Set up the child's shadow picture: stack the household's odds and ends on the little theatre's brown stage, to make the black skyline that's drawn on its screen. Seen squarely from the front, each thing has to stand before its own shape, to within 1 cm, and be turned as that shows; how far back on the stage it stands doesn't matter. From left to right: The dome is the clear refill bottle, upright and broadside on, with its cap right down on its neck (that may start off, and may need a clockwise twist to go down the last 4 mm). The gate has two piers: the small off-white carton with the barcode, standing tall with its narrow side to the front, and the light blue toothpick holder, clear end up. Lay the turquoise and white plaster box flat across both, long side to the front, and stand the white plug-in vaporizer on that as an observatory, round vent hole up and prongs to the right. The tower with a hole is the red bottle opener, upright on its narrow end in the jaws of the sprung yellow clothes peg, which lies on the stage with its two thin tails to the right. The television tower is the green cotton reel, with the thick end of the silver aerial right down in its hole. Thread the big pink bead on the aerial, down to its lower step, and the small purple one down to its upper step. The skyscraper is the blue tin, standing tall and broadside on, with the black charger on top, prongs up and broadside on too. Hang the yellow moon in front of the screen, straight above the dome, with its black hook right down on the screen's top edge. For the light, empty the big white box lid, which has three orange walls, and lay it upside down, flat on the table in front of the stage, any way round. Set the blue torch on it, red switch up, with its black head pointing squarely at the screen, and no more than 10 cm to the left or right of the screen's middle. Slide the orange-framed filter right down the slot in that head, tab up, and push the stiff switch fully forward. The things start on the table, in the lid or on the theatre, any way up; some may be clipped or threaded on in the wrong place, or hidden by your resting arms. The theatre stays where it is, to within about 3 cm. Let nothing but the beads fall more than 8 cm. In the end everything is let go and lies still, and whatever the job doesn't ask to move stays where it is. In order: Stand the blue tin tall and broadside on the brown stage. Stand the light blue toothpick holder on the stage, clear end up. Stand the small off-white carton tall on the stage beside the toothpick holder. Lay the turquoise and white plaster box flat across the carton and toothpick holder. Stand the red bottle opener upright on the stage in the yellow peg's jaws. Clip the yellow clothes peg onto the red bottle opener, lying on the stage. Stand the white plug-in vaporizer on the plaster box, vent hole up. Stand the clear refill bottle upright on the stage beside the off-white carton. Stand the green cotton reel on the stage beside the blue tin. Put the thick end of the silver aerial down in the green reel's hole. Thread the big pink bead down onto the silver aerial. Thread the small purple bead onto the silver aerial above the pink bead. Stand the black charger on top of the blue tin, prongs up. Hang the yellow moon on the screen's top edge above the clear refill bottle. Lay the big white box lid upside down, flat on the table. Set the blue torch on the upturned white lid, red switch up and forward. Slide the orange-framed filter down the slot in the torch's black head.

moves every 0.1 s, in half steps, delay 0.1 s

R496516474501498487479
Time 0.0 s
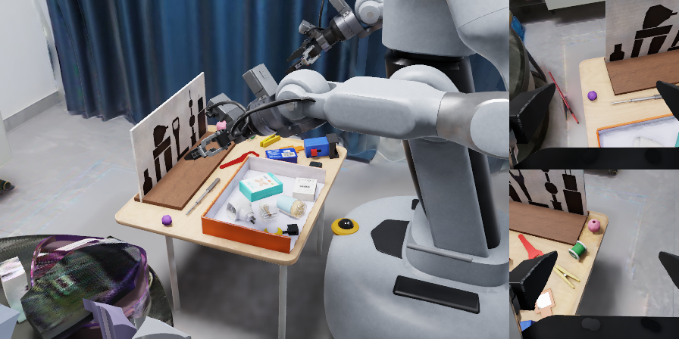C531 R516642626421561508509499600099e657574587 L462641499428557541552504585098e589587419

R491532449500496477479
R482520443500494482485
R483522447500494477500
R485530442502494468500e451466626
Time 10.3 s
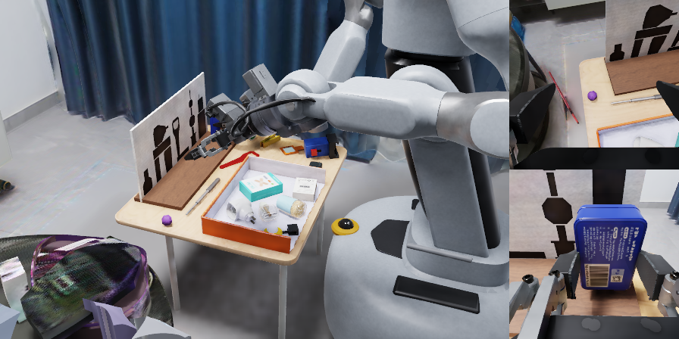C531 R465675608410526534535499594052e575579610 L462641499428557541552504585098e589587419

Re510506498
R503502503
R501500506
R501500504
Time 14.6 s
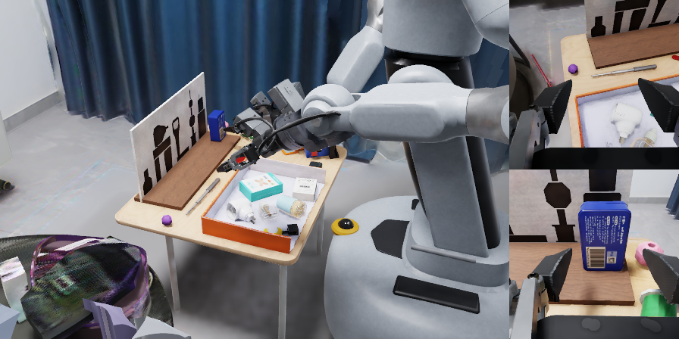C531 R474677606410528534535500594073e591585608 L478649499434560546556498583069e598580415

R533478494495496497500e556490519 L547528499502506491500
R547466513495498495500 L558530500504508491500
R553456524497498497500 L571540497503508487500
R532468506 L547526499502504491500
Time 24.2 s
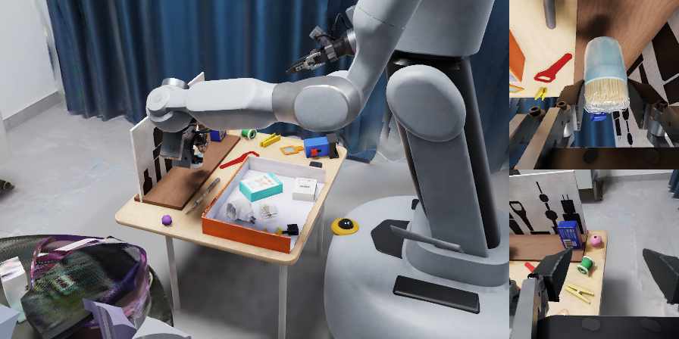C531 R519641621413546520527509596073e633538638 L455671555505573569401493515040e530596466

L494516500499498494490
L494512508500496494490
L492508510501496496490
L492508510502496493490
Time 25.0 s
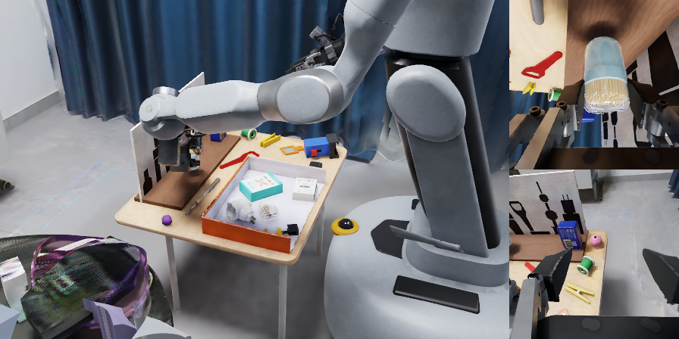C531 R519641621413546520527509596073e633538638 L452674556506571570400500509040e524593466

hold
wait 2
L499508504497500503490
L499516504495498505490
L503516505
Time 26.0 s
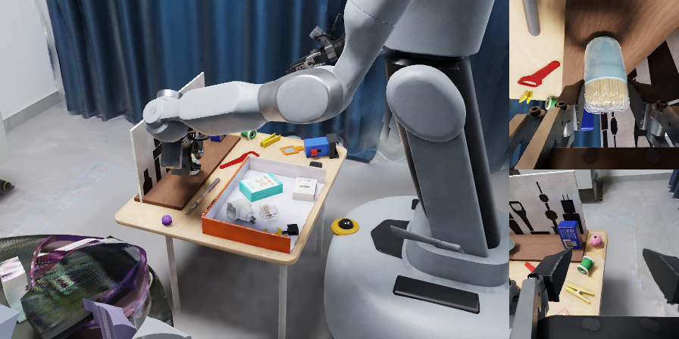C531 R519641621413546520527509596073e633538638 L452678557504573568400498508040e524594466

L502510501
L502506501
hold
L500502502499502502523
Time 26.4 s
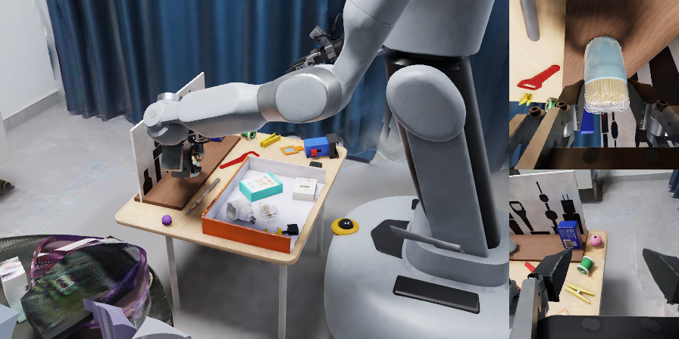C531 R519641621413546520527509596073e633538638 L452679557504573568400498508040e523593467

L500500502499502502523
L500500502500500500517
L500500500500500500505
hold
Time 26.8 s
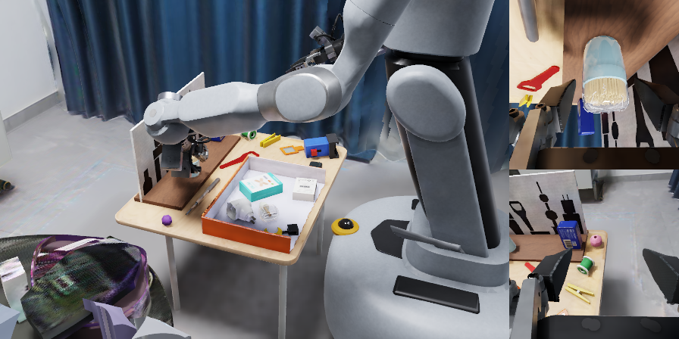C531 R519641621413546520527509596073e633538638 L452680557504573568400497509061e524593466

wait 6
L500484485
L499470471
L501448448
L509432438
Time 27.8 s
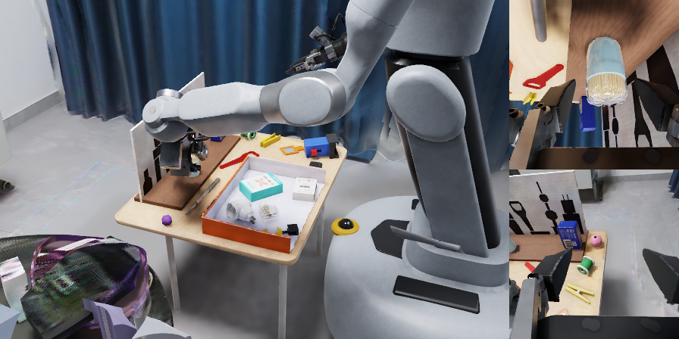C531 R519641621413546520527509596073e633538638 L452677554504574567400497509062e525594464

L528444448500500502517
L547458466502500501517
L564470474502500500512
L536482481
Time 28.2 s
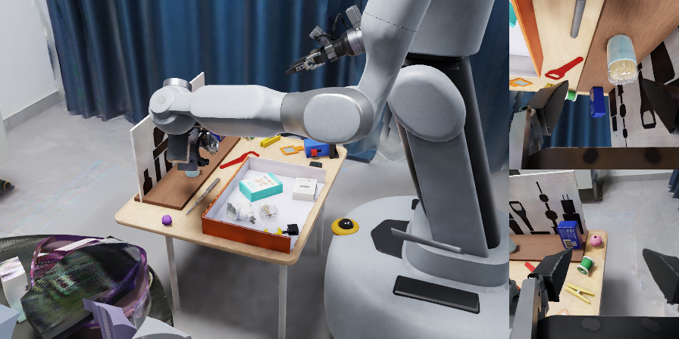C531 R519641621413546520527509596073e633538638 L460666542504574567400498509077e535598451

L537482484
L554482478
L569486470
L544486485
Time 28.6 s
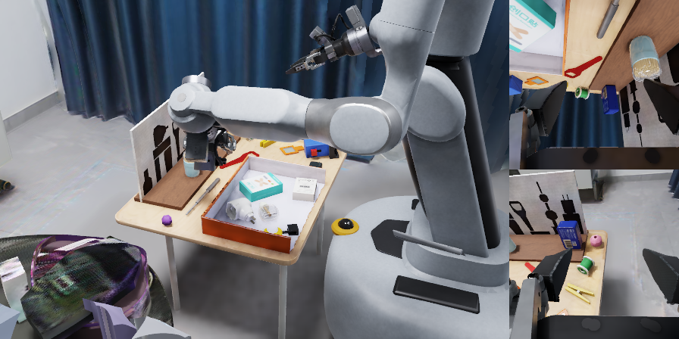C531 R519641621413546520527509596073e633538638 L470664538504574567400498508078e545599444

L542490485502504501500
L556494478502508500500
L571500470501508498500
L542496485
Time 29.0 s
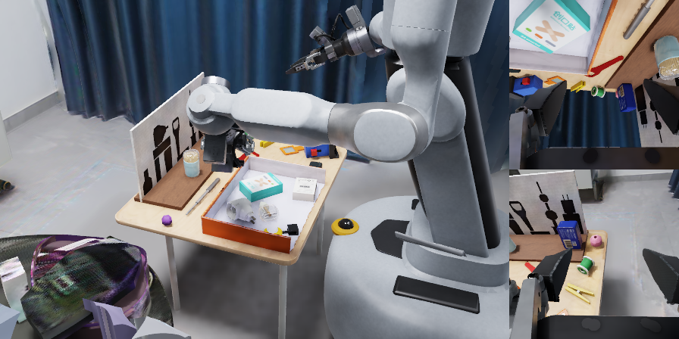C531 R519641621413546520527509596073e633538638 L481662534507573568401498512078e553599438

L544502485502506500500
L556506478503510497500
L569516470501510496500
L541510482
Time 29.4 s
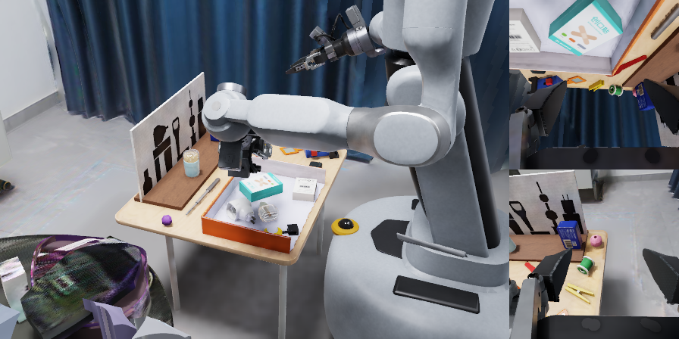C531 R519641621413546520527509596073e633538638 L492663530511572569402499518078e560598433

L542512485
L552518479
L569526472
L541516482e542496496
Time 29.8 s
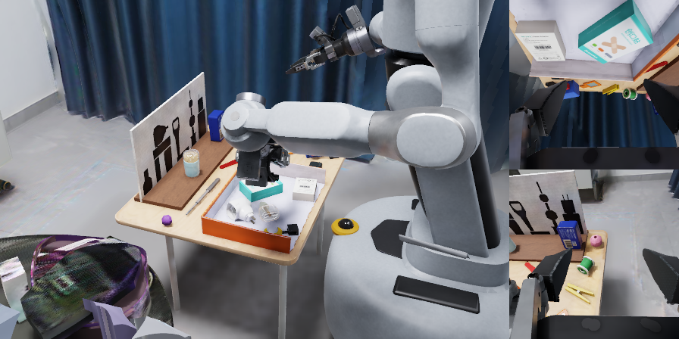C531 R519641621413546520527509596073e633538638 L503667526513572569402499519078e568596429

L540518486e540496502
L550524485
L563534480
L540522488
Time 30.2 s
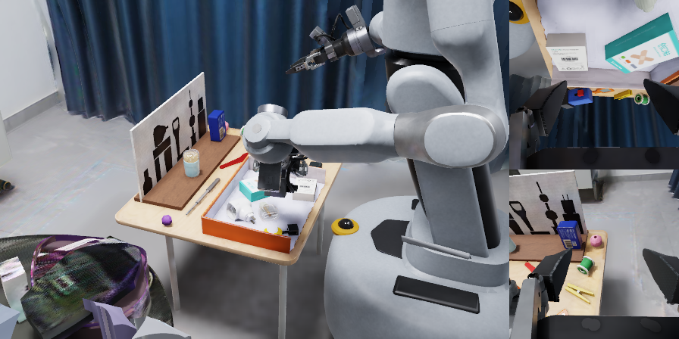C531 R519641621413546520527509596073e633538638 L512671522512572568402499519078e577595427

L529520499
L524524504
L530526505
L526522504
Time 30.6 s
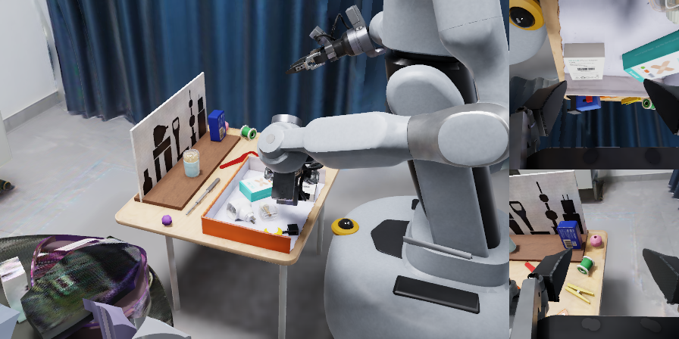C531 R519641621413546520527509596073e633538638 L518676522512572569402499519078e582593427

L519516503
L515514502
L515512502
L515512502
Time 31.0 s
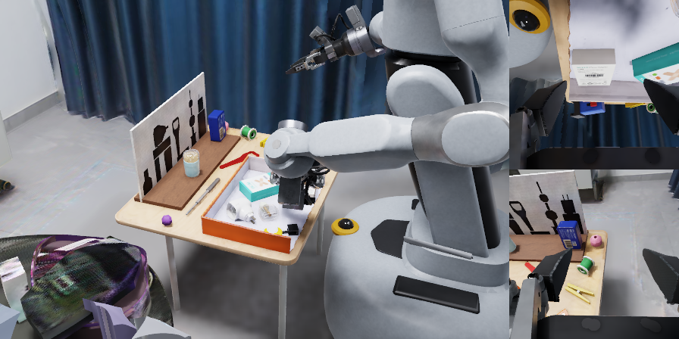C531 R519641621413546520527509596073e633538638 L521679522512572568402499519078e583593427

L515512502
L515512502
L511508501
L506504500
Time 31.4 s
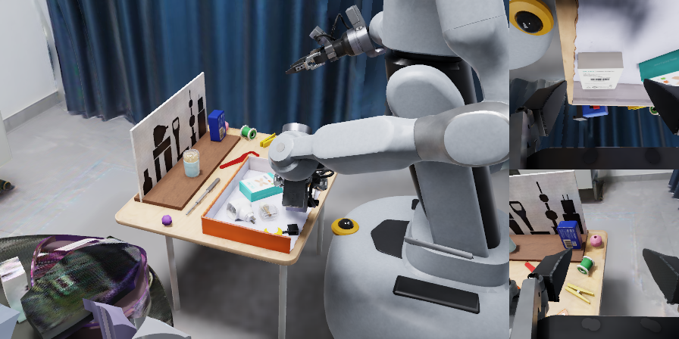C531 R519641621413546520527509596073e633538638 L523681523512572568402499519078e584593428

hold
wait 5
L503514514502502500500
L506526525
L507528527500504500500
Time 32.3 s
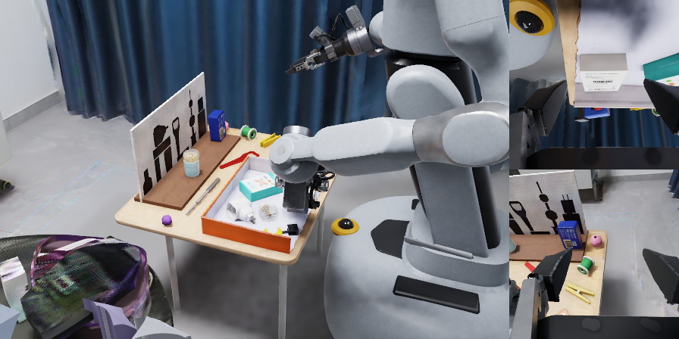C531 R519641621413546520527509596073e633538638 L524683525513571569402499520078e584594429

L504518517
L501514512
L503514512e485502498
L503512512e484502496
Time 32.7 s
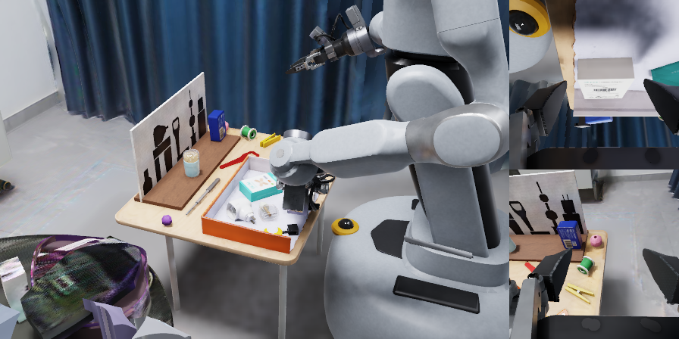C531 R519641621413546520527509596073e633538638 L525687529514571569402499521078e582595432

L500510508
L499506504
L500506506
L500510508
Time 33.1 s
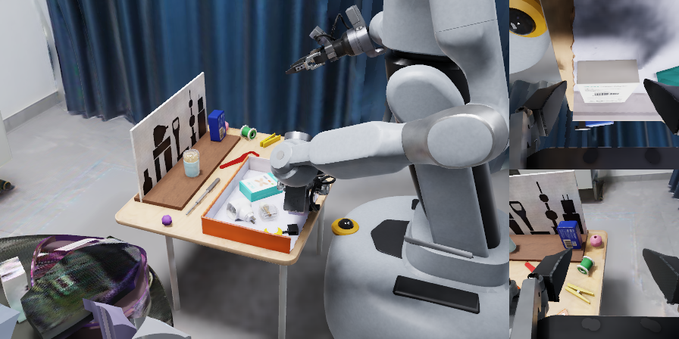C531 R519641621413546520527509596073e633538638 L526688530514571569402499521078e580596432

L500506508
L499504504e488500493
L497504503e487500491
L498504500500500500494
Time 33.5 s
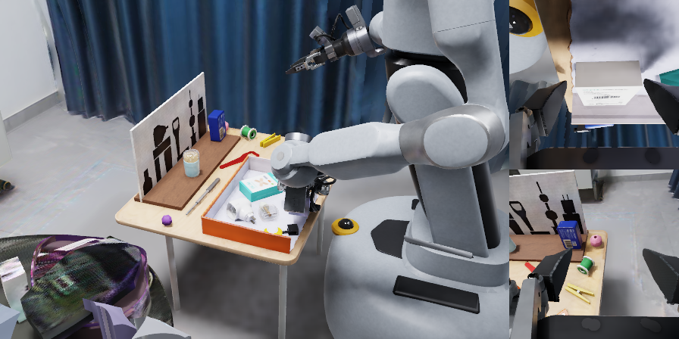C531 R519641621413546520527509596073e633538638 L526690532514571569402499521078e579596432

L500500500500500498494
L498498500500500500488
L498498500500500500488
L498498500500500500488
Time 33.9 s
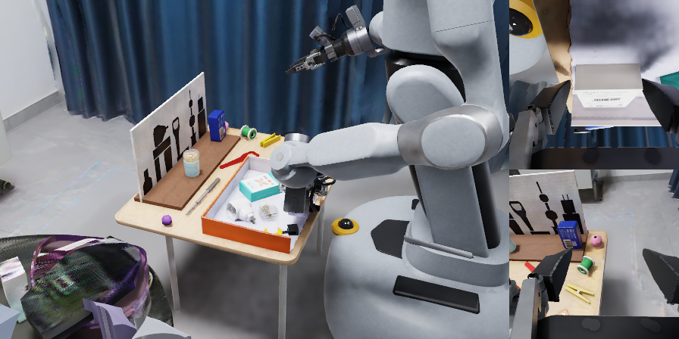C531 R519641621413546520527509596073e633538638 L526690532514571569402499521069e578596432

L498498500500500500488
L498498500500500500488
L498498500500500500488
L500500500500500500488
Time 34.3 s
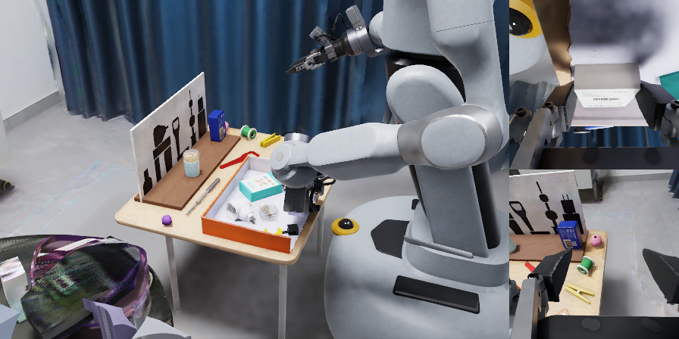C531 R519641621413546520527509596073e633538638 L526690532514571569402499521054e578596432

L500500500500500500488
L500500498500500500488
L500500498500500500488
L500500498500500500488
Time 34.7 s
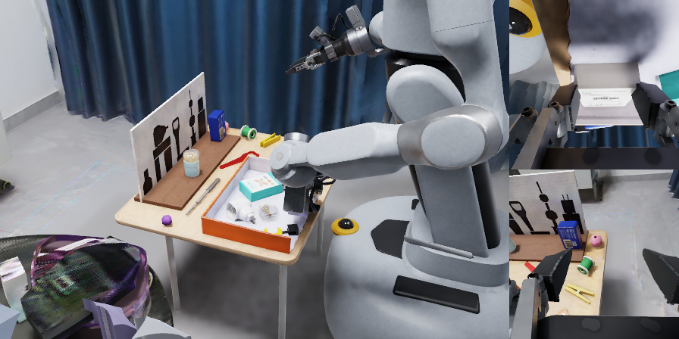C531 R519641621413546520527509596073e633538638 L526690532514571569402499521048e578596432

L500502498500500500494
L500502498500500500494
L500500500500500500494
L500500500500500500504
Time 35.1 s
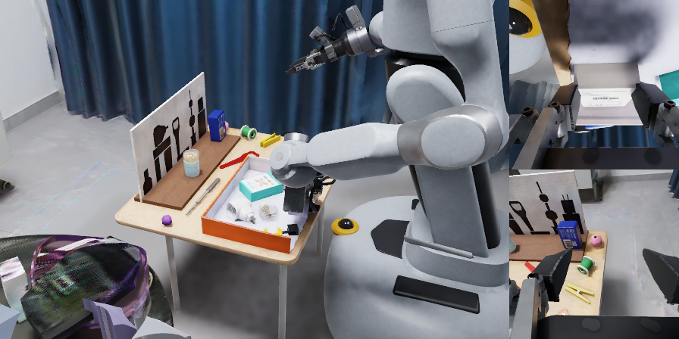C531 R519641621413546520527509596073e633538638 L526690532514571569402499521048e578596431

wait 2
L498480499499502502500
L498460499499504504500
L484450504500514516500
L473454507499524527500
L465458509498526532500
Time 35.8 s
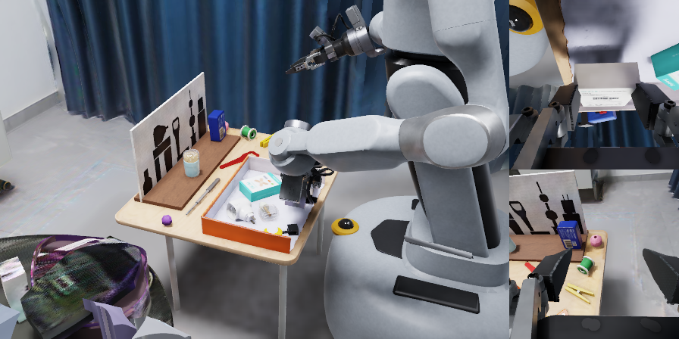C531 R519641621413546520527509596073e633538638 L525684531514573567404495526048e578595429

L464462511498524532500
L466468511498522532500
L464472511498522533500
L465474509500522533500
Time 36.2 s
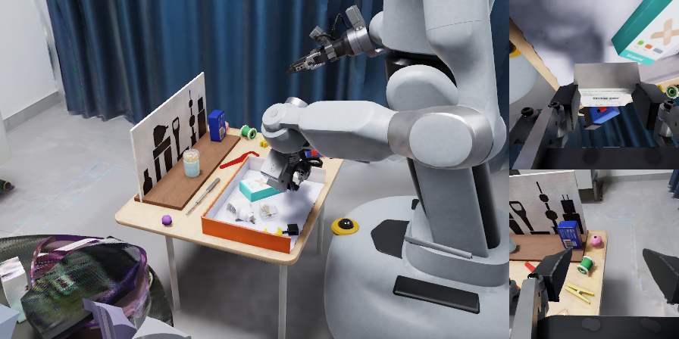C531 R519641621413546520527509596073e633538638 L517677532507578562415472545048e572594425

L465476509500522533500
L467478506498520533500
L469478510500520533500
L469478510502520533500
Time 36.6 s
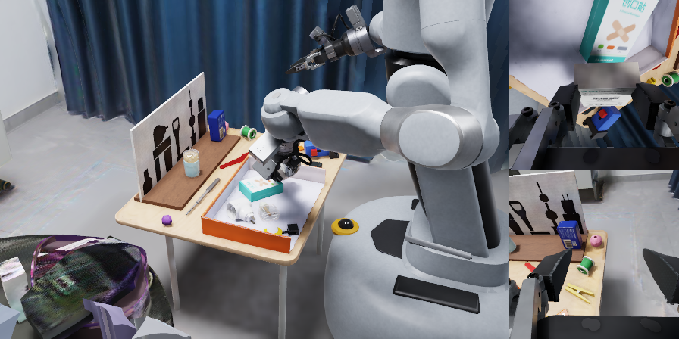C531 R519641621413546520527509596073e633538638 L509673533497579561433454558048e568593421

L469480508500520533500
L471482507500522533500
L471482509502522533500
L470484505504520532500
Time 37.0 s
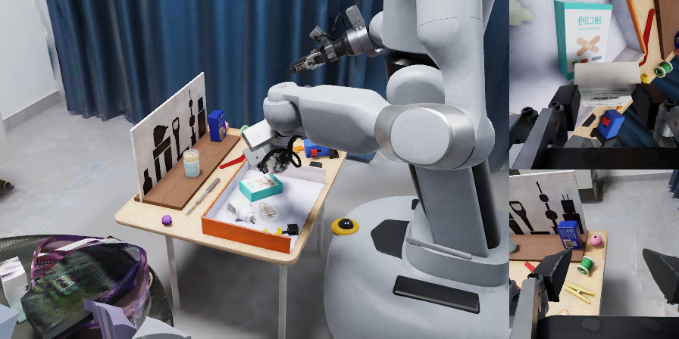C531 R519641621413546520527509596073e633538638 L503669535487577562456440566048e564591418

L473486507504520532500
L472488505502522533500
L471488507503522530500
L470490505503522530500
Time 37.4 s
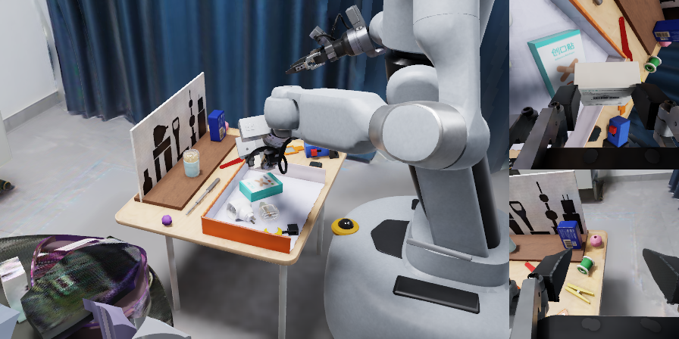C531 R519641621413546520527509596073e633538638 L496666536479571567483430569048e560589414

L472492503503524530500
L472494503503524530500
L469496501501522531500
L472496503503524528500
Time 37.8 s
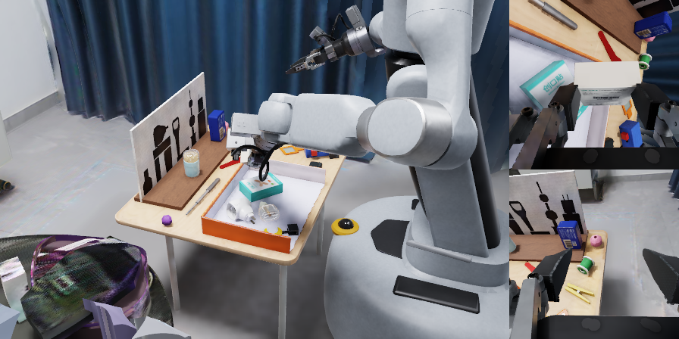C531 R519641621413546520527509596073e633538638 L490664537476564573512428568048e553586411

L470496503503526528500
L465498500501524529500
L468498504503524528500
L470500503502526526500
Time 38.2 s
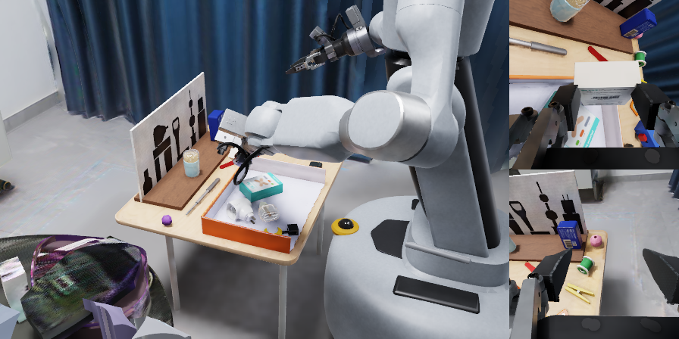C531 R519641621413546520527509596073e633538638 L484662538477557579539431561048e546584410

L467502500500526527500
L465500500500528527500
L466502502500528525500
L463504501500526525500e463498517
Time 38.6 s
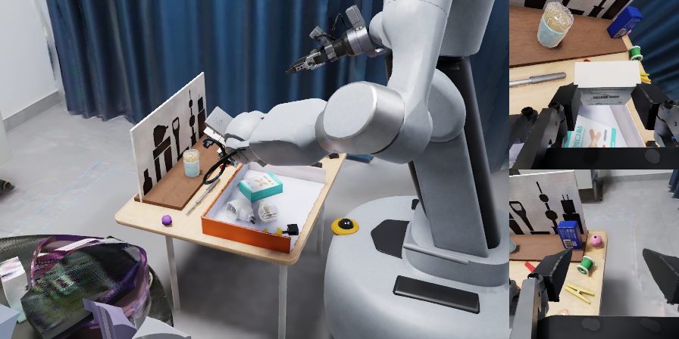C531 R519641621413546520527509596073e633538638 L478662540483552584564441549048e537582411

L465504500500528525500e464498519
L466506502498528523500
L461504501498528523500
L462504503498530523500
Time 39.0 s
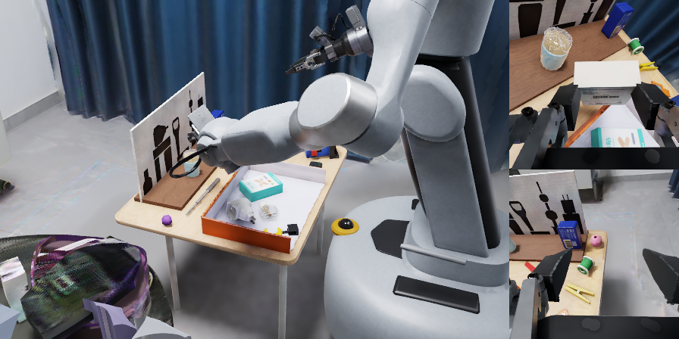C531 R519641621413546520527509596073e633538638 L472662540493550586583455533048e528581415

L461508501498530523500
L460510504496530524500
L461512501493530522500
L460510504493530520500
